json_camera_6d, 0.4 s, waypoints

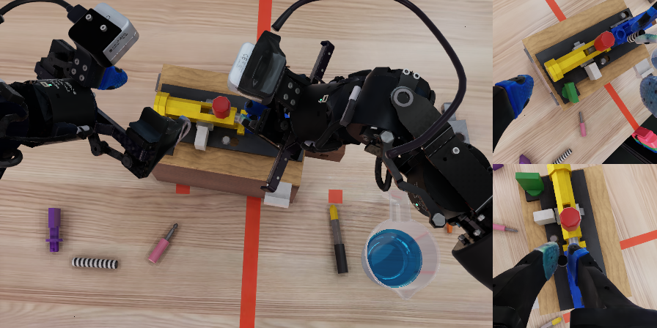R 1 -54 653, -61 -6 79, 39 -89 23, 8. L -100 -65 620, 57 -14 81, 73 55 -42, 94. Camera 819, 0 -24 -97
{"right": {"position": [0.001, -0.054, 0.653], "rotation": [-0.693, -0.447, -0.566, 0.386, -0.893, 0.233], "gripper": 0.008}, "left": {"position": [-0.100, -0.065, 0.620], "rotation": [0.384, -0.825, -0.415, 0.725, 0.548, -0.417], "gripper": 0.094}}

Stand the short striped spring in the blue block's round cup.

{"right": {"position": [0.000, -0.061, 0.662], "rotation": [-0.691, -0.463, -0.555, 0.411, -0.884, 0.225], "gripper": 0.000}, "left": {"position": [-0.100, -0.065, 0.620], "rotation": [0.383, -0.825, -0.416, 0.726, 0.547, -0.417], "gripper": 0.095}}
